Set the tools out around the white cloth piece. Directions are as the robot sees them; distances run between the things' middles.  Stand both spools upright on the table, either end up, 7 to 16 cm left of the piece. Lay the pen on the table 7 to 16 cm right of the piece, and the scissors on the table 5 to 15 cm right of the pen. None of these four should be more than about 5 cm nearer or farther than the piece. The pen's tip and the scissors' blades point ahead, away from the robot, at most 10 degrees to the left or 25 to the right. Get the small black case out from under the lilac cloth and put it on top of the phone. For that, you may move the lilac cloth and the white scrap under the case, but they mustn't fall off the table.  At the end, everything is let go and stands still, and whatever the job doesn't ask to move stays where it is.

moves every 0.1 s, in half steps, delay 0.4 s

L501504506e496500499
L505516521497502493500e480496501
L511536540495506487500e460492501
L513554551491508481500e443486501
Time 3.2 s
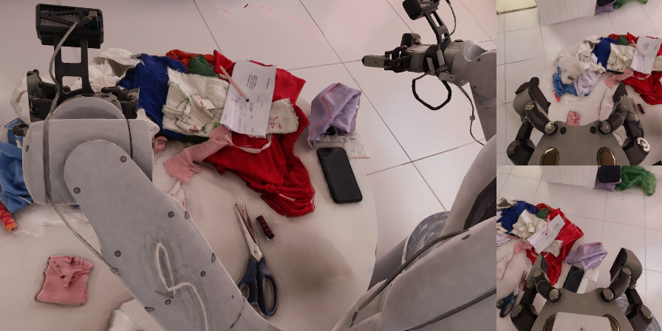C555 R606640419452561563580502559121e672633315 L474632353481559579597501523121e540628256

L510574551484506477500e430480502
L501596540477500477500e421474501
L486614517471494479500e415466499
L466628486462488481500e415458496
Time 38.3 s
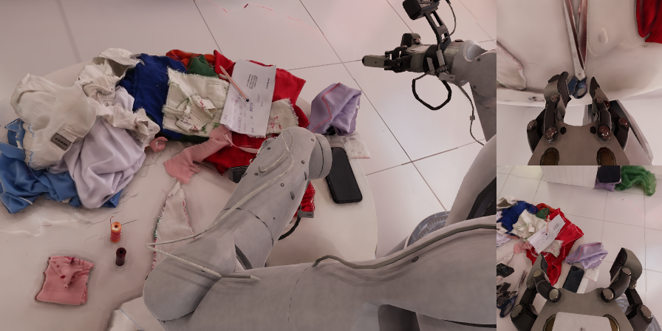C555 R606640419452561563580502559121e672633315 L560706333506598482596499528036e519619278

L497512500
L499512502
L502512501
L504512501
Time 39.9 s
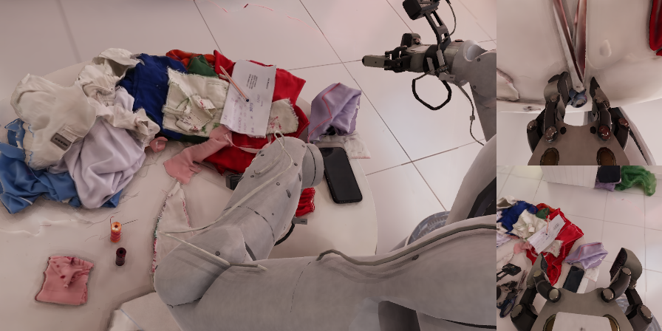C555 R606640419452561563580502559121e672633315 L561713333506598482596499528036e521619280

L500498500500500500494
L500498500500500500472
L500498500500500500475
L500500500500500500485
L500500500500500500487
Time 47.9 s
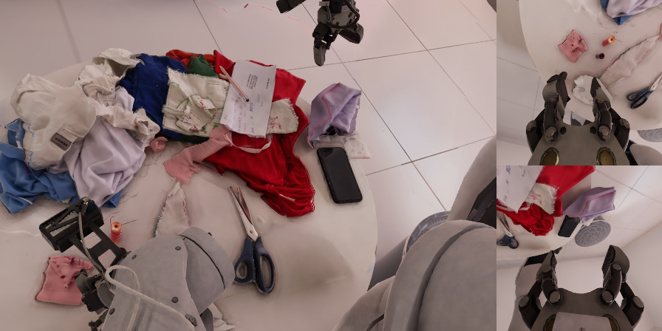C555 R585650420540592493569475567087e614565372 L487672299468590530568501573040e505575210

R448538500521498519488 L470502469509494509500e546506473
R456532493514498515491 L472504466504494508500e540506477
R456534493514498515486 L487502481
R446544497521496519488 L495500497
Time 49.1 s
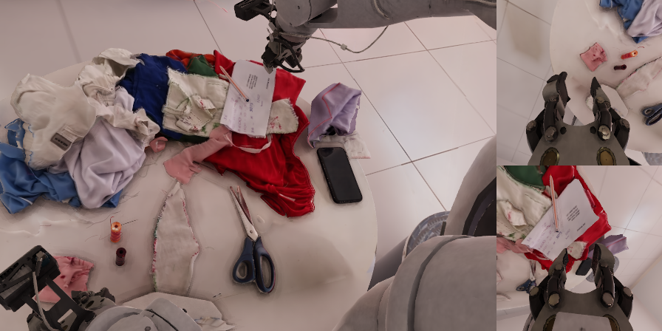C555 R557670422509595530576474560045e610568368 L476674286455583534561501579040e518575200

R487544498512500514487
R495542494512498511492
R495536494509500509500
R496528495505500506500
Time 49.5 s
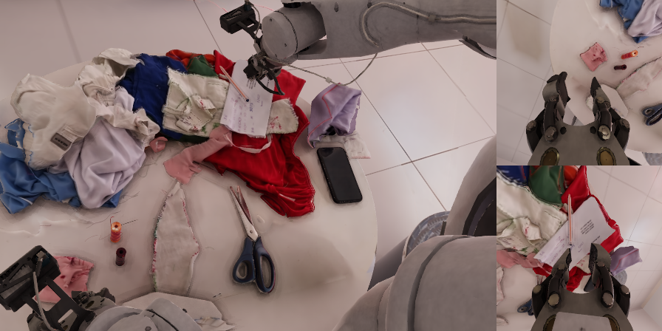C555 R549678422497590543578475558029e610575367 L476674286455583534561501579040e518575200

R500522497504500505494
R500518497504500505494
R503518500504500505495
R502518497505500503500e513522502
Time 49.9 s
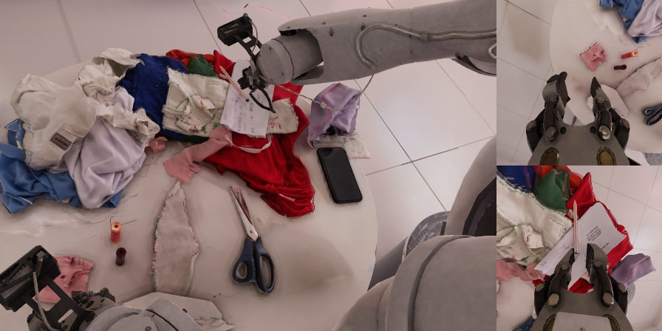C555 R547684421491587549579476557021e611581366 L476674286455583534561501579040e518575200

R502518497e512524501
R502520494501502506500
R503512500
R506508499
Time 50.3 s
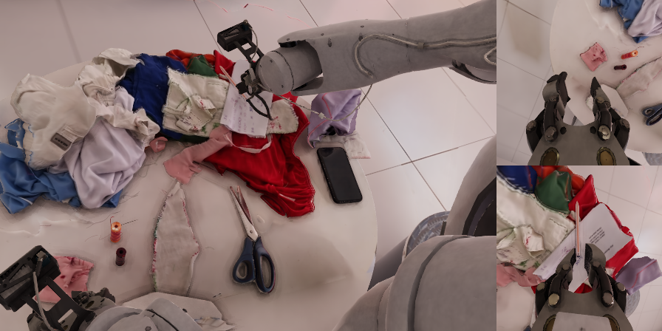C555 R547687422488584553579476556015e612584366 L476674286455583534561501579040e518575200

hold
hold
hold
hold
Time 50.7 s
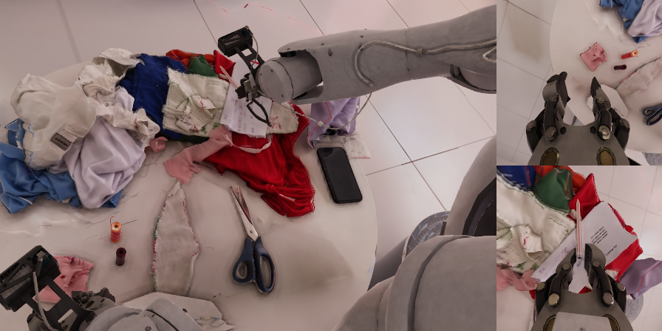C555 R547689421486583554580478556015e614587366 L476674286455583534561501579040e518575200

R502506501495500504500
R502512501491500506500
R503514502488502506500
R504516501487502508500
R503512502490502508500
R505512503488502506500
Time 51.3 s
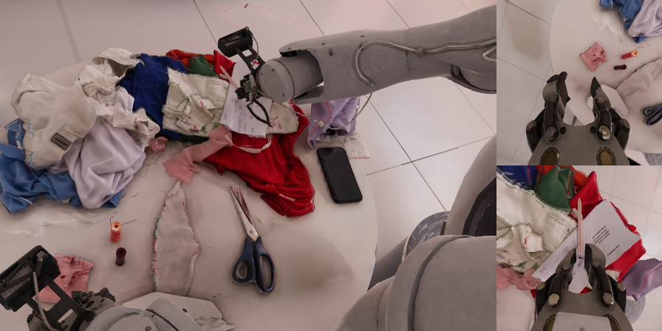C555 R547690421484585551580481557015e615587367 L476674286455583534561501579040e518575200

R503514500487502508500
R505512503491502506500
R505510503
R502508501
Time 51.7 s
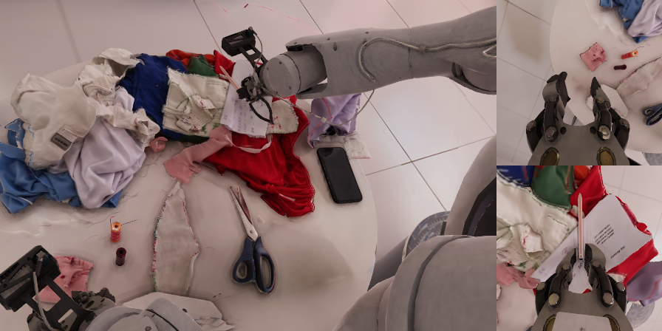C555 R547693421479588543581491558015e617588368 L476674286455583534561501579040e518575200

R501508496
R500500500
hold
hold
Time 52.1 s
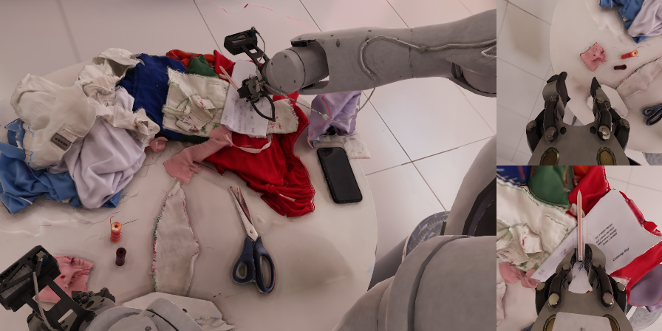C555 R547694422477589540582495557015e618589368 L476674286455583534561501579040e518575200

hold
R500502500502500501494
R500504500502500501494
R501504498500500500487
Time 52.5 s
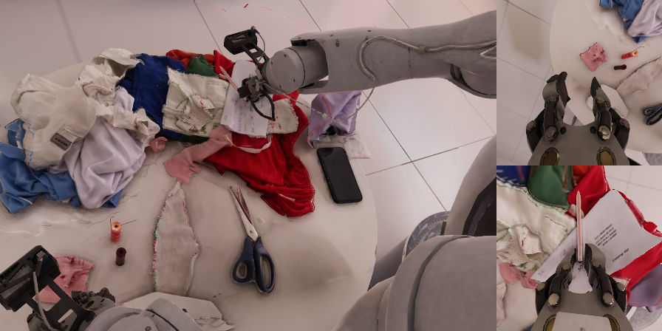C555 R547695422477589540582495557015e618590368 L476674286455583534561501579040e518575200

R501502498500500500491
R500502497500500500495
R500502497500500500495
R500502497500500500495
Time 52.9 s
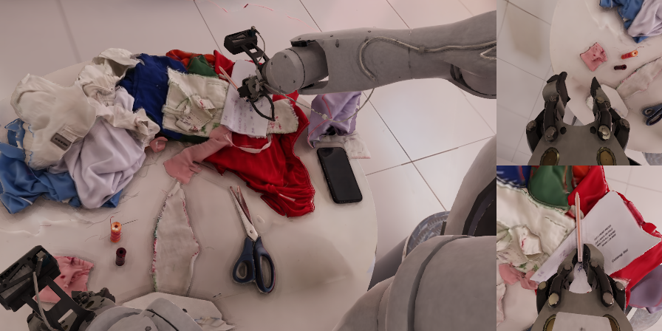C555 R547695422477588541582495557006e618590368 L476674286455583534561501579040e518575200

R500484497
R500468497
R498448503
R498438510
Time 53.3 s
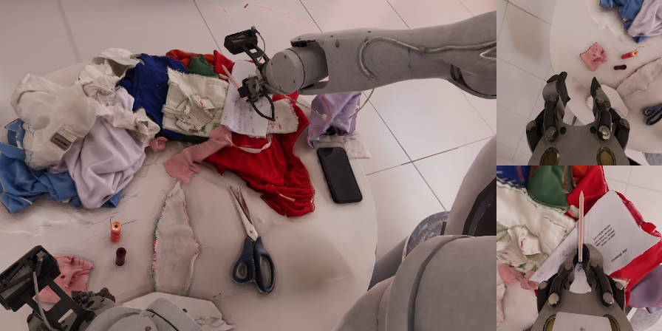C555 R547695422477588541582495557006e618589369 L476674286455583534561501579040e518575200

R497458508
R497480508
R500496503
R500496503
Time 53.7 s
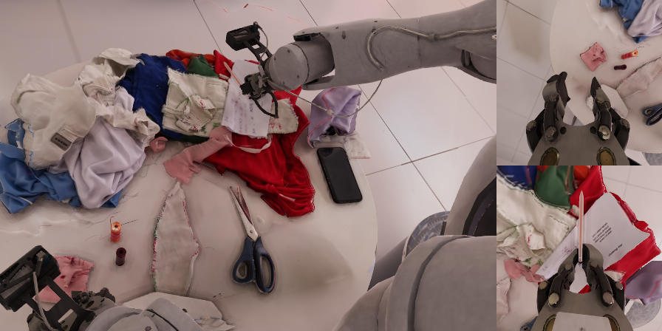C555 R548687421478589540582495557006e619584372 L476674286455583534561501579040e518575200

R499496504
R498496506
R499496504
hold
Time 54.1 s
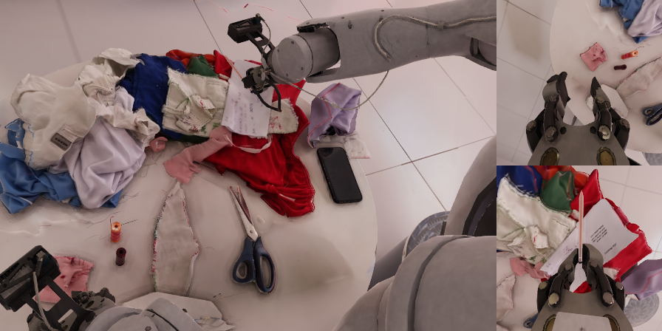C555 R547686421477589540582495557006e620581374 L476674286455583534561501579040e518575200

hold
hold
hold
R504494481497500500495
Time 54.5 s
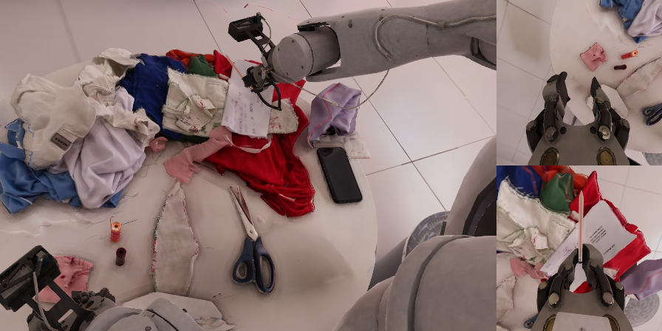C555 R547685422477588541582495557006e621580374 L476674286455583534561501579040e518575200

R506488460
R504486439496502499495
R500486430493502500495
R496488426493500500495
R488496430493500500495
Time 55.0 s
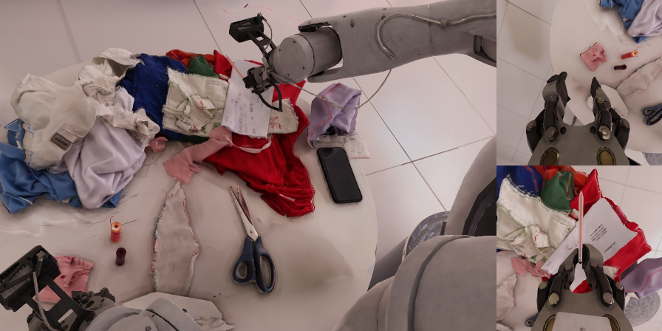C555 R548684418477589540583496556006e622579375 L476674286455583534561501579040e518575200

R476504430493500500495
R470510428494500501495
R469514422493500500495
R469518422493500500495
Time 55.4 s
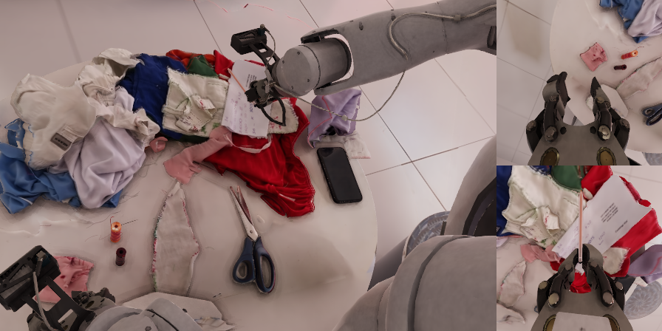C555 R548682405479590537584497555006e623577377 L476674286455583534561501579040e518575200

R468518427494500501495
R474520426494502501495
R478520423495504504495
R481520423497506505495
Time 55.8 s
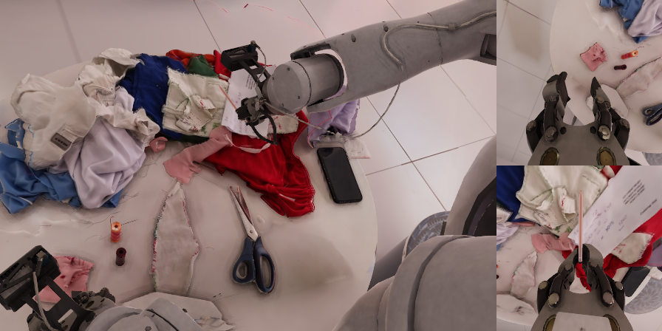C555 R542684392479592534584499554006e619580374 L476674286455583534561501579040e518575200

R489522419497508505495e487530476
R495524413497510508495e492532477
R497522417500508507495
R502524416497510508495
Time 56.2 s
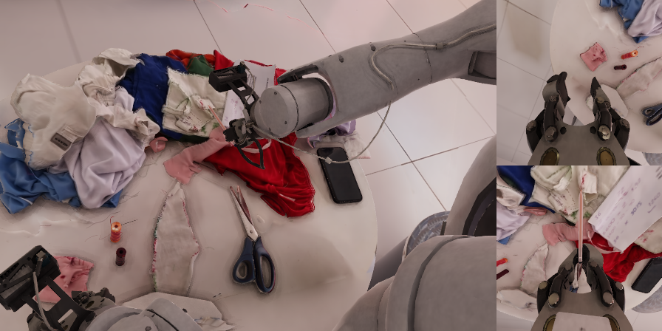C555 R538687379478592533586502551006e616585369 L476674286455583534561501579040e518575200

R502524416496510509495
R507526417495512507495
R509526418495512507495e495536465
R506526414497512508495e489530463
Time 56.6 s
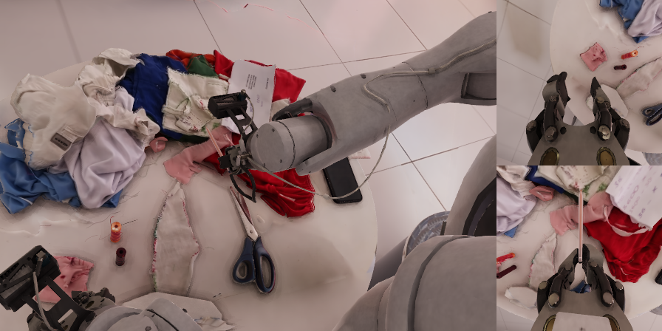C555 R537691365475590536590507544006e616593364 L476674286455583534561501579040e518575200

R503522419500508507495
R505530420499510509495
R506532429499512509495
R509532435497510505495
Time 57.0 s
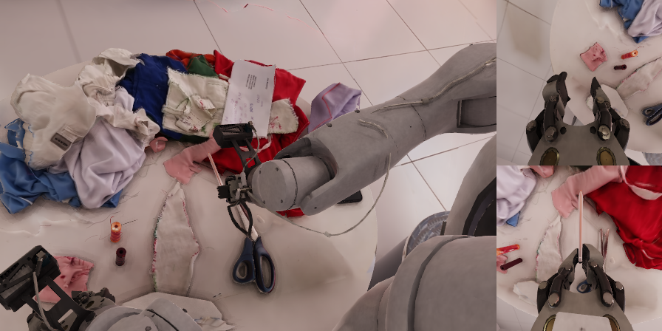C555 R538695352474589537593513536006e617601359 L476674286455583534561501579040e518575200

R504518459498506503495e490508473
R501520474499504502495e489504478
R499524484502504504495
R504528481
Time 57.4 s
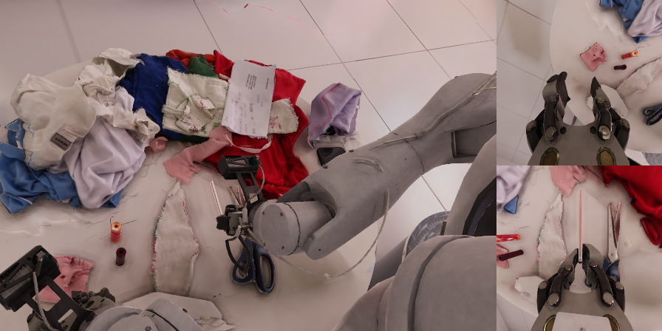C555 R539700338471587539594518528006e616608350 L476674286455583534561501579040e518575200

R505524479500502503495
R502514487
R500512490
R499512494499502502495
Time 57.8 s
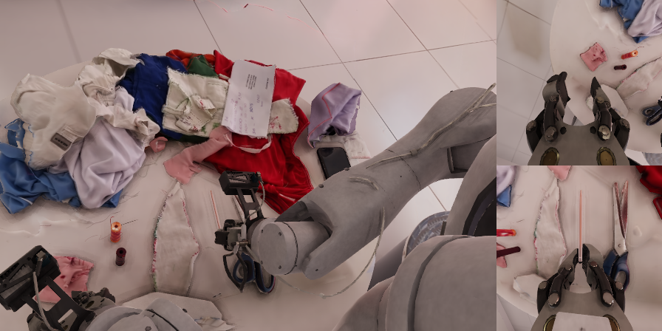C555 R540705334471587540595520525006e615610345 L476674286455583534561501579040e518575200

R499514494
R499514494
R499512494
R499510494
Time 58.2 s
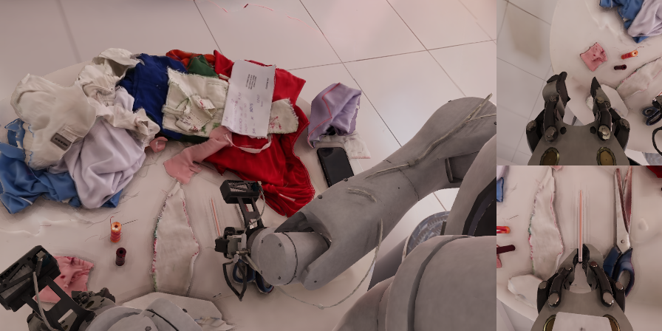C555 R540708332470587540595522523006e615612342 L476674286455583534561501579040e518575200

R500506497
hold
hold
hold
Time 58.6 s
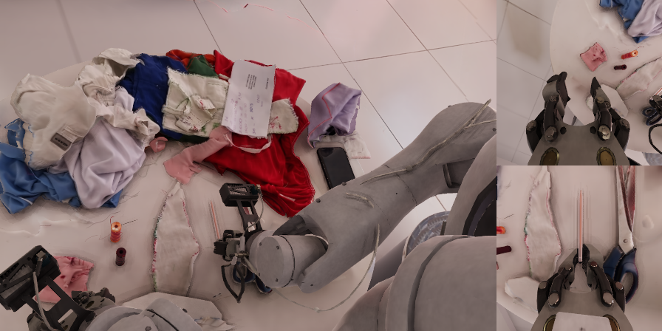C555 R540710332471587540595522523006e615612341 L476674286455583534561501579040e518575200

hold
R500500497500500500514
R500500497500500500512
R498500499500500500509
hold
